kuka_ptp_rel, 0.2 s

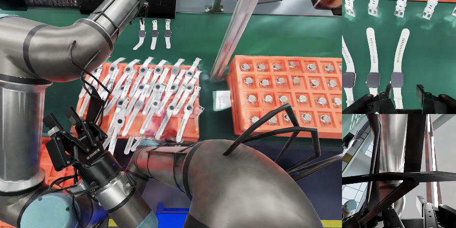R joints 157 -58 119 -270 -117 45, 210 229 372, 72 54 43, -61 19 77, 48. L joints 72 -36 44 -98 -90 -18, 832 178 87, 1 1 -100, 0 100 1, 52. Camera 75 -5 710, 39 1 -92, 1 -100 -1

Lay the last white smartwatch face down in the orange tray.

R: GRIP(48.5)
L: GRIP(51.7)
